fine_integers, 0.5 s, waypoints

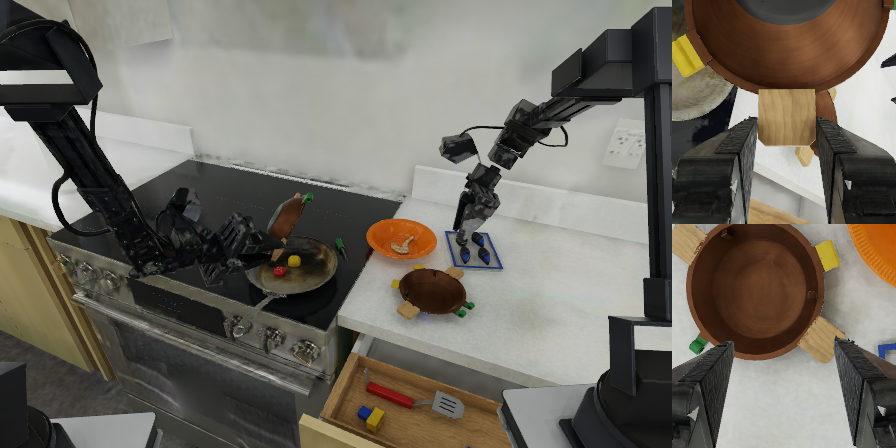R 457 -281 147, -7 43 -90, 95 -25 -19, 60. L 393 85 167, 56 -73 -39, -13 -54 83, 34. Camera -186 16 596, 84 -6 -54, -8 -100 0
45727,-28116,14722,-21980,-16167,-2815,5951,39349,8497,16677,20295,2103,7030,3383

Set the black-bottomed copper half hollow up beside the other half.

45761,-27165,19699,-22164,-9299,-3240,5964,32041,-2611,21052,16247,2678,3125,0
